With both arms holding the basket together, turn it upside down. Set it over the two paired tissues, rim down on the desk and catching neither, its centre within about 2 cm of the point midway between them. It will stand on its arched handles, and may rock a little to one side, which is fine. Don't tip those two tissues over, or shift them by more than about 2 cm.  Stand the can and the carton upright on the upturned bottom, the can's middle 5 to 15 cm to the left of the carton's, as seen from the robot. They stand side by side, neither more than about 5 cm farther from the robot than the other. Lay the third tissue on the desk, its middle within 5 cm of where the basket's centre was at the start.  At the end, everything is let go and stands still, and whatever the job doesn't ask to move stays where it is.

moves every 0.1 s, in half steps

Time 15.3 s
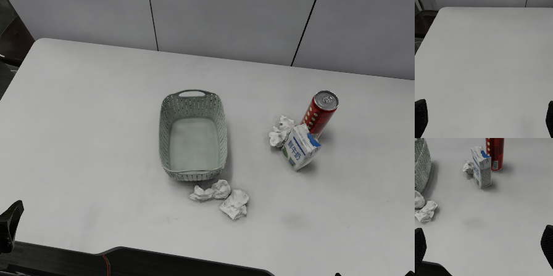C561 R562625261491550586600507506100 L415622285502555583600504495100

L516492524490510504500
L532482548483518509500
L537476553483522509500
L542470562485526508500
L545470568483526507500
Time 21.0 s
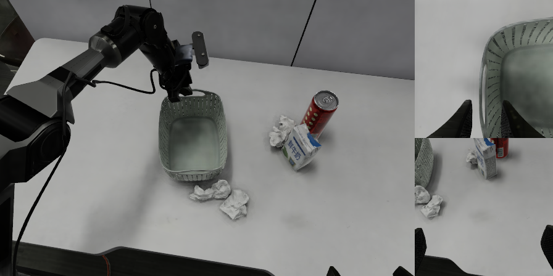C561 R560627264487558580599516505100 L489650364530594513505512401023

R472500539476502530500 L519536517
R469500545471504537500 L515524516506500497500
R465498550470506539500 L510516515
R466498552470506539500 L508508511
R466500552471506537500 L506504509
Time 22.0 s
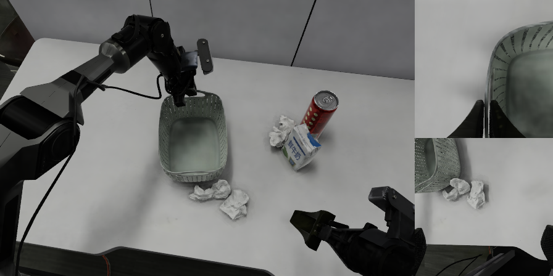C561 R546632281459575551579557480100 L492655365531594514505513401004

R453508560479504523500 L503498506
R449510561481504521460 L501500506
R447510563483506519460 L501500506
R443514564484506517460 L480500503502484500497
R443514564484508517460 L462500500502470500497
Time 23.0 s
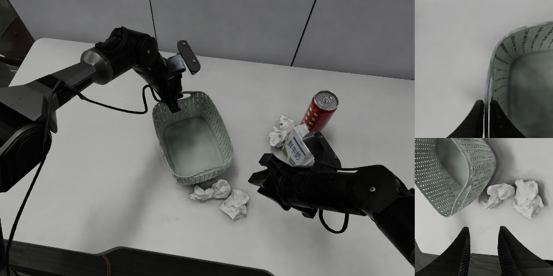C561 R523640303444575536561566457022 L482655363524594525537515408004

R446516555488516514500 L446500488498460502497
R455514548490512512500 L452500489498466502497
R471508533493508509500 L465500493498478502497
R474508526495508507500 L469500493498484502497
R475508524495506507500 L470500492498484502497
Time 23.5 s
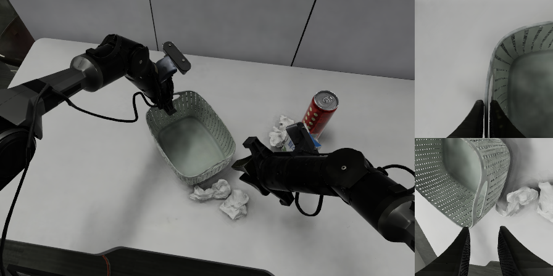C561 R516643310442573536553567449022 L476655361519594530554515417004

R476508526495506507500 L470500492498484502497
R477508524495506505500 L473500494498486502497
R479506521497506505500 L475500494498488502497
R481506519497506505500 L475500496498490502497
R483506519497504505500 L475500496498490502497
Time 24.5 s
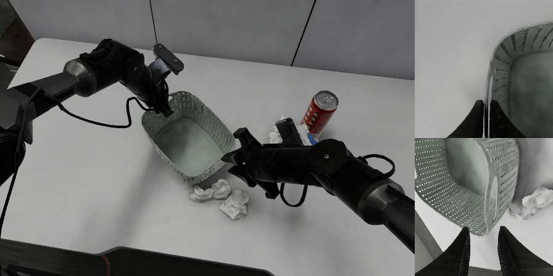C561 R511645314441572536548567443022 L473655359516594532563515424004

R493502509 L486500500
R495502509 L486500498
R497502505 L486500498
R496502503 L488500500
R498500502 L492500499
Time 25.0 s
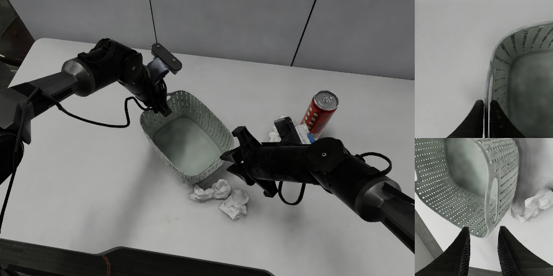C561 R511645315441572536547567443022 L472655360515594532564515424004

L496500499
hold
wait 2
R488526512502500498500 L498500498498500502506
R475550524502502498500
R479546521
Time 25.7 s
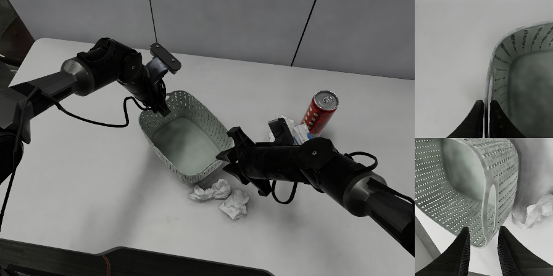C561 R509650317441573536547567442022 L471655359514594531564515425005

R479536520
R477526520
R480520515
R485516510
R491508506
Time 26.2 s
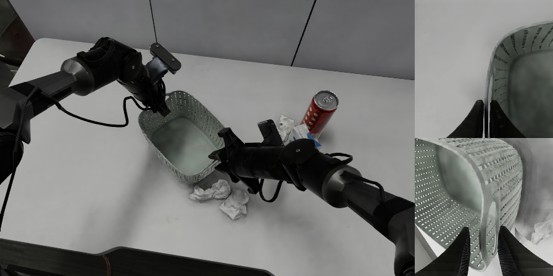C561 R505655320442573537547567442022 L471655359514594531564516425005

R494504503
R496500501504498497495
R498500500504498497495
R500498500502498498492
R500498500502498500492
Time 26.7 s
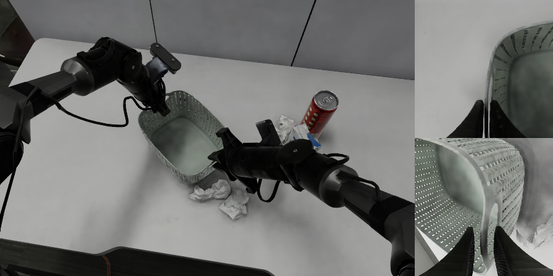C561 R504655321442572537547567442013 L471655359514594531564516425005

R500498500502498500494
R500500500502498500495
R500500498500498500495
R500500498500500500495
R500500500500500500495
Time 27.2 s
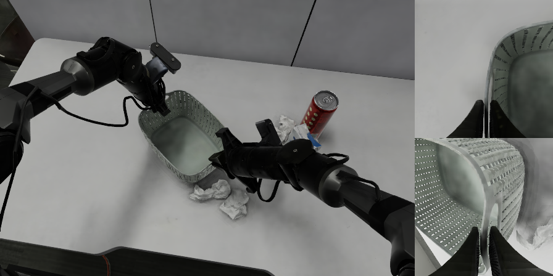C561 R504656321442572537547567443007 L471654360514594531564516425005

R502500500500500500495
R514480512508494501506 L499486496493486491500
R528460526515488504500 L499472492485474484500
R538446535521482505500 L500464486479466479500
R540436536524482508500 L499460482474462476500
R529442528520486509500 L499468480479468479500
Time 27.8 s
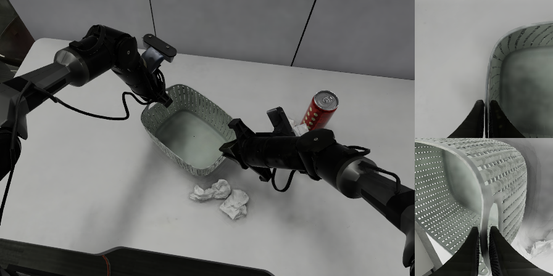C561 R511651326438568539551572453007 L471650358518595524576502435004

R517452520516490510500 L499478482483474484500
R510458513509494509500 L498484486488480488500
R508460513507496509500 L498488488488484490500
R508460513508496511500 L498488488488484490500
R510460515509496509500 L500486488488484490500
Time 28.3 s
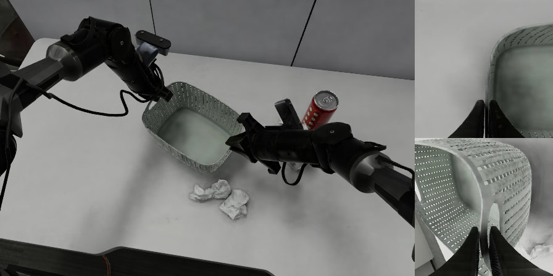C561 R513648327434565538551576459007 L472647356522596519581493442003

R508462513507498509500 L500488488491484491500
R504466512505500507500 L499492492493488495500
R502470510505502507500 L497494494495490495500
R499472508505502507500 L497494494495492495500
R499472508505502505500 L499496494495492497500
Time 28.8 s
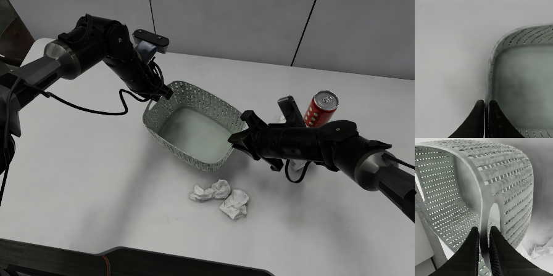C561 R514646328433564538551577461007 L472646356523596518583491445003

R499474506503502506500 L499496494497492496500
R499476506503502506500 L499498496497494496500
R499482504
R498488502 L499504496
R498492500 L499504496
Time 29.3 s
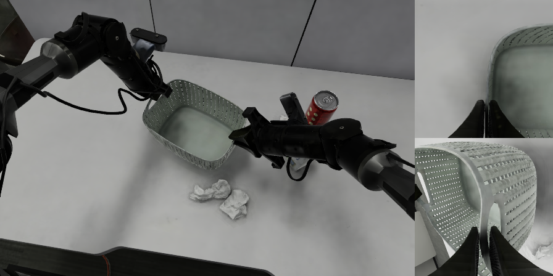C561 R514644329432562540549578462008 L471645355524595518584489447003

R496494501 L500504498
R498496500
hold
hold
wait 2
R509488505501498506500 L506496487491490493500
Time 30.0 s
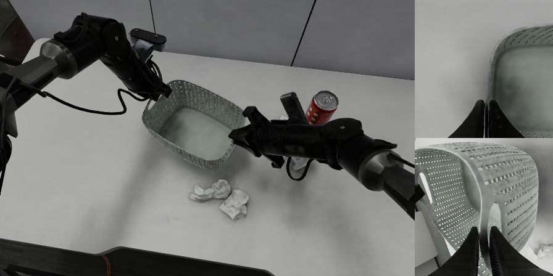C561 R514643329432561540549579462008 L471645355524596518585488448003

R522478511504496512500 L510490474481478485500
R530472513505496517506 L513486464475468480500
R534474513503498520500 L518480459472464476500
R536480511499502520500 L519480456472464476500
R535486507493504521500 L523480454472464474500
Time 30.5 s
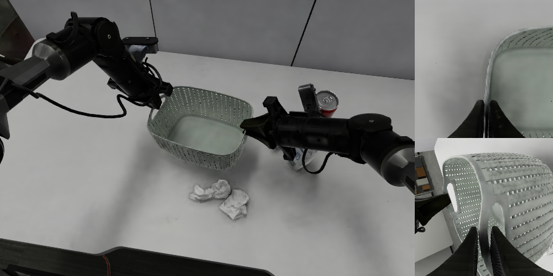C561 R520636331424550540539586466009 L473644348532594507591471470004

R533494501490506524506 L525478454474464474500
R532498499486510525500 L527476455474464474500
R532506495480512525500 L530474457474464474500
R531516489476512526500 L530472461474464476500
R529524481470514527500 L529472463474464476500
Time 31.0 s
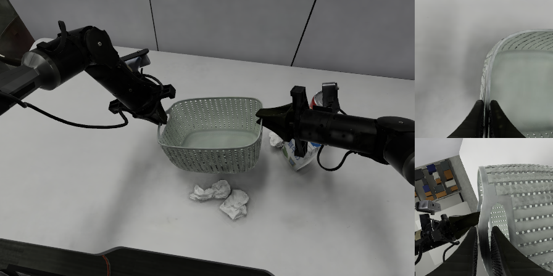C561 R526630333419537544519589460010 L478643337545589496589455501004

R527528476466514526500 L529472467474464476500
R526530472462516526500 L528474469472464478500
R526528470462518526500 L528474473472464478500
R523526468460520527500 L529472475470462478500
R523524466458520527500 L529470477470462478506
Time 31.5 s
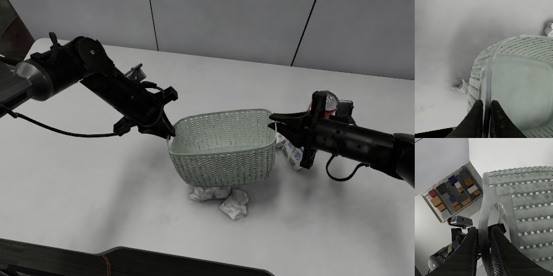C561 R531630330419532549498583444010 L483640328556582488581448527006

R523524464458520527500 L527470482471460480500
R520526460456520527500 L526472484469460483500
R518528459456520527500 L524474486469462485500
R517528455456520527500 L522474488467462485506
R515530453453520526500 L523474490466460487500
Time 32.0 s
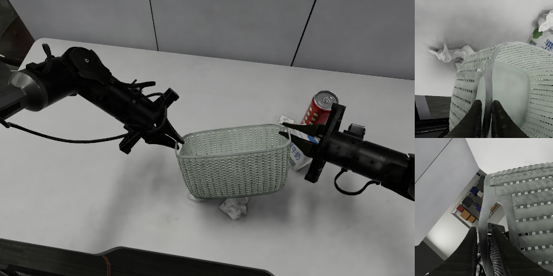C561 R537630325422530556471562427010 L488637320568572483565452559008

R515532453453518526500 L523476490464460489500
R511534452453518526500 L523476492464460491506
R508536450455516525500 L521478495463460494500
R506538448455516525500 L520480497463460496500
R502538447455516523500 L518480501463462496500
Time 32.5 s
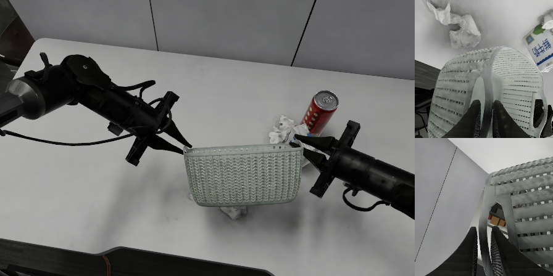C561 R541632320426531560451537421010 L492634316574565481550467581010

R498538446453516524500 L515484506463462498506
R493540444453514524500 L513486508463460498500
R489540445453514524500 L511486508462460500500
R485540444455514523500 L510488511464462500500
R481540444455512523500 L508492515464462502500
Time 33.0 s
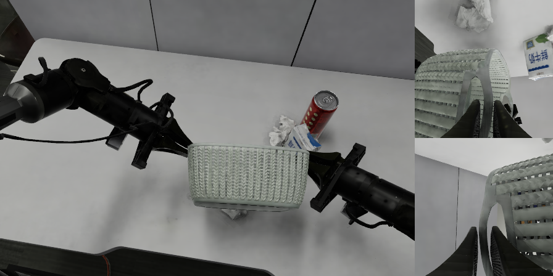C561 R543635313431536563434505425009 L493632314577561481529493595010

R479538445455512523500 L506496515464464502500
R475538445455510525500 L504498515462464500500
R471538444455510525500 L504502514462466500500
R467540446453508524500 L502508514462466500500
R465542447453508524500 L502512514462468502500
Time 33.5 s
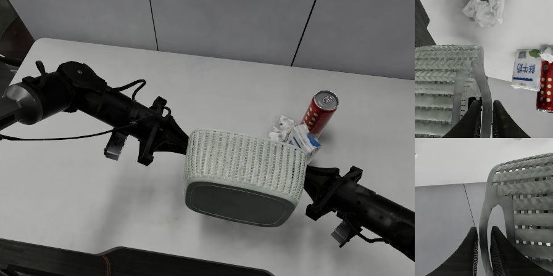C561 R542638307434541563425472440009 L493633316580558484504522598009

R466544449453508524500 L501518516462468502500
R463544447451508524500 L501522516462468502500
R464544449451508524500 L498528514462468502500
R464544451451506524500 L498530512462468502500
R464546453451506524500 L498536510462468502500
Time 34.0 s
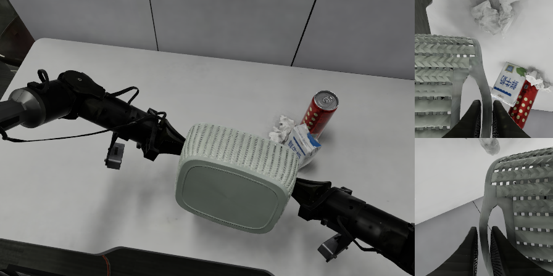C561 R539642302434547559426445461009 L491638318582556487481547586009

R465548455451506524500 L498540510462470502500
R465554457449506522500 L497546509462470504500
R467560459447506523500 L499550504462470504500
R469566460445506521500 L498556502462470506500
R472570464442506519500 L498560500463470508500
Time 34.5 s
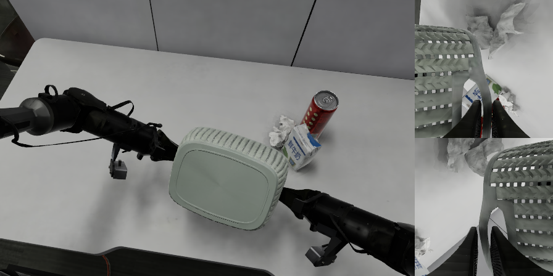C561 R535649299433553552432428487009 L489649318581558490461566564008

R474578466442504517500 L498566498463472510500
R479582471442502515500 L497570496464474514500
R485590472448500506500 L501572496474480514500
R489592471455496499500 L504568497482486515500
R491578471467494495500 L508552497492494511500
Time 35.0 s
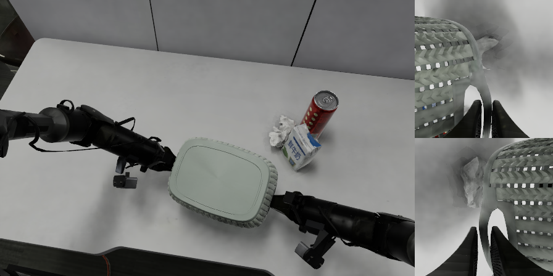C561 R533661299431561539439422513009 L487664318576565491444571542008

R495572470473494494500 L508542497495498509500
R495568468476492492500 L510534496497500507500
R495566468476492492500 L510530498499502504500
R495558468481492493500 L508526499501502504500
R495548468483492495500 L508516501
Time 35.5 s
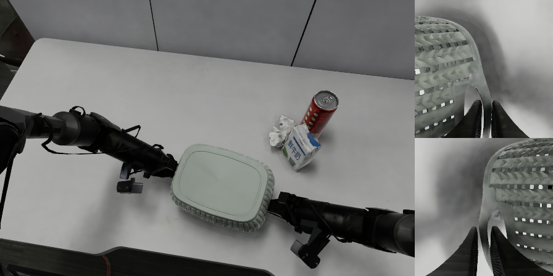C561 R533669299433566533437425520009 L487672317572569490439570537008

R495544468485492494500 L509514503505504503500
R495544468485490492500 L509514503505506503500
R495544468485490492500 L509514503507506503500
R495544468485490492500 L509516505507506503500
R495542468485490494500 L509514505507508503500
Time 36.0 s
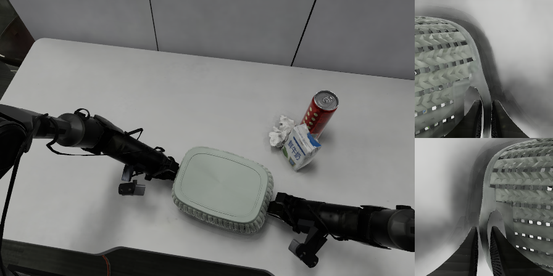C561 R533673299434569530434428522009 L487675317570570489437569536008

R493536469487490496500 L509510505507508503500
R493528467490492498500 L509504505508508501500
R493526467490490498500 L509502503508508501500
R492524465490490498500 L507500503508508501500
R490524465490490498500 L507500503508508501500
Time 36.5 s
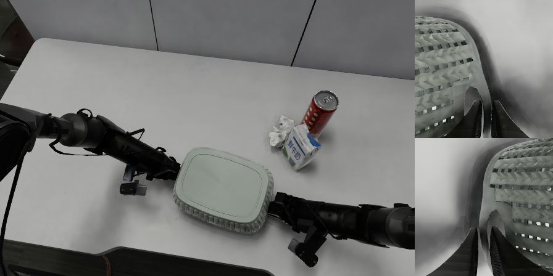C561 R534674299435570530434429523009 L488676317570571489436568536008

R490522465490490498500 L506500501506506499500
R491518469492492499500 L504500501504506499500
R492514473492494499500
R495510479494494501500 L504498501
R496506485
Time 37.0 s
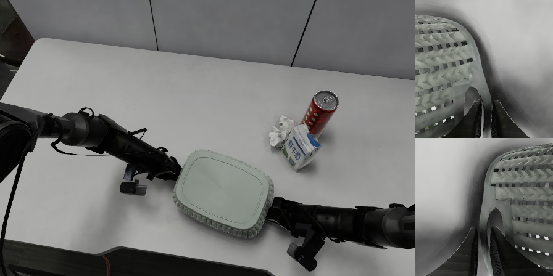C561 R533676296435571526433430524009 L488676318569572489438566542008

R498504490
R499502496
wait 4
R502500498 L498502500
R504500497 L496504501
R506500497502500500514 L494504501500498500514
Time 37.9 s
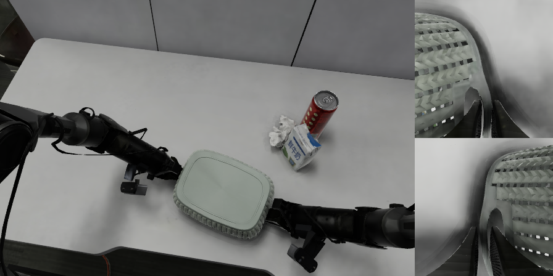C561 R533676295434571524433430523011 L488676318569571488438567541010

R508502497 L492506503500498500505
R512502498500502498496 L487508506
R517506495497504494493 L485510504
R528498496497504496500 L475500508
R535486501499506496500 L467492511
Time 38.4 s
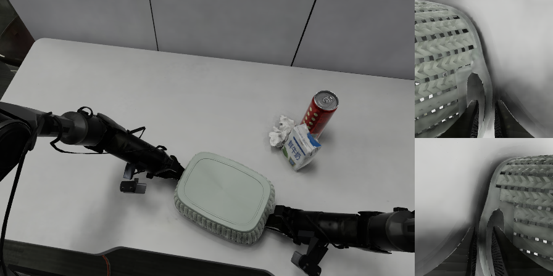C561 R534676292432570521433429521011 L487676319570570489438568539013

R541462502501508496500 L461468512
R539440502504510497500 L461444510504504499500
R536450498509496493500 L461430508518514499500
R534468495514482486500 L462428506531524501500
R530486497517472479500 L462434500539532506500
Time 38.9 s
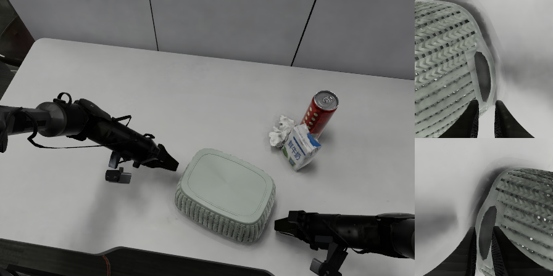C561 R539669287433572518428431512011 L481665321569572491439564547013

R528494508521468477500 L463438494542536510500
R525498516523468476500 L464444491542538512500
R523500521522466474500 L464448487542538512500
R524500523524466472500 L465452485543538514500
R526502526524466472500 L465454483543538514500
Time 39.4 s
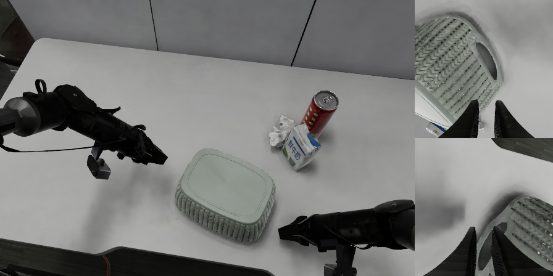C561 R541671284440579506421441484011 L476654321563577497449545574013

R529500530526466472500 L464456479541540516500
R529500532526466472500 L462460478539540516500
R532498534528466471500 L461462474539540518500
R534496535528466471500 L463462473539540518500
R538494539528466471500 L472478478528530514500
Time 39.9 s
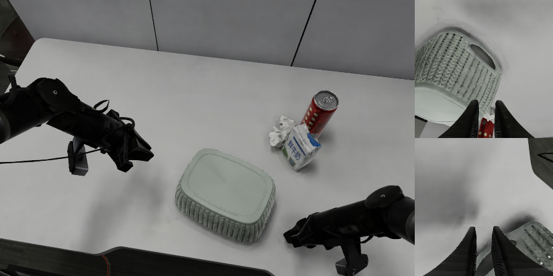C561 R545672283452588498423456454011 L471644318557582504465520591013

R539492540528466471500 L479492485516520510500
R539492544528466473500 L486502488507512507500
R540490546528466473500 L488504490505510505500
R540490550530466473500 L489502492505508505500
R541488552530466473500 L489502492505508503500
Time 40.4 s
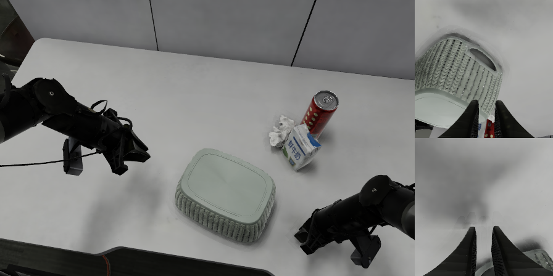C561 R552674284468594495435474429011 L469644317555584504468516593013

R541488556530464473500 L491502493505506503500
R542486558530464473500 L495502497
R540484563530464473500
R540484565530464475500
R539482567530464475500
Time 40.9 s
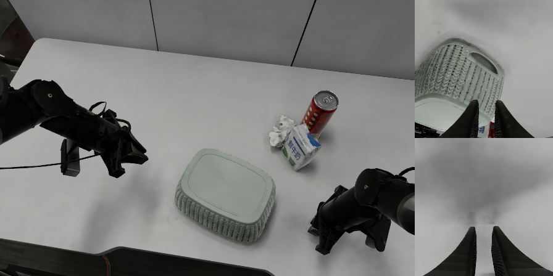C561 R560674288485599497457491410011 L469644316554584504471515594013

R537480569530464475500
R535476571529464475500
R536472575529464475500
R534470576529464475500
R532468576529464475500
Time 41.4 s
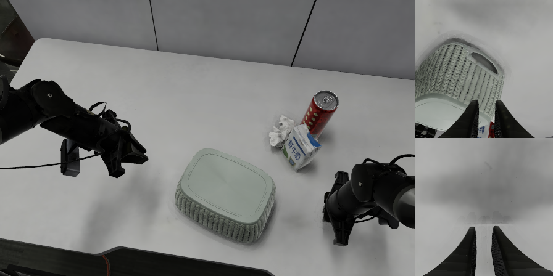C561 R568672295503600504484504401011 L469644316554584504471515594013

R528462577529462475500
R526458577529462475500
R524452575529462475500
R522446576529462477500
R516438578531460477500
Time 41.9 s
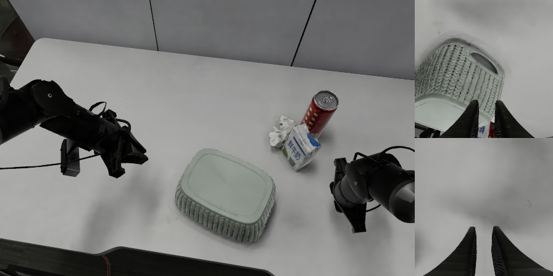C561 R575667303519597514515512402011 L469644316554584504471515594013

R512432579531460477500
R508428578531460477500
R504424576531460479500
R498422575531460479540
R494420576529458479540
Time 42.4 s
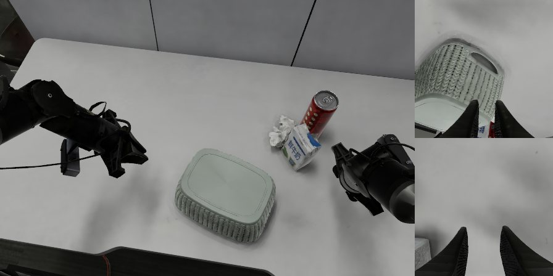C561 R579659311529591528542514410026 L469644316554584504471515594013

R484420579529458479540
R478422580529458479540
R468428582529458479537
R460434581527458482520
R454438582525456482506
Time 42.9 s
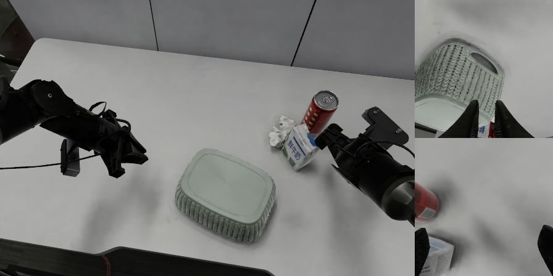C561 R577650322535582546569511428094 L469644316554584504471515594013

R450446581524456482500
R449454575522458482500
R450458567520462487500
R452460558519468491500
R463466546516478498500
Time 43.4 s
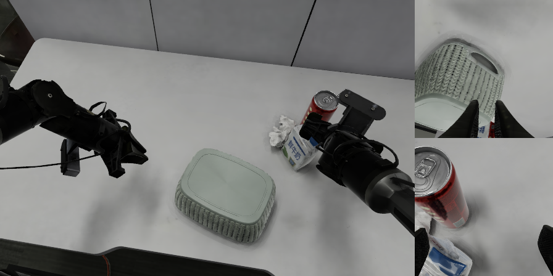C561 R570645333534572561587501450094 L469644316554584504471515594013

R466468540514482500500
R467468537514484500500
R467468537514482502500
R467468537512484502500
R467470536513484504500
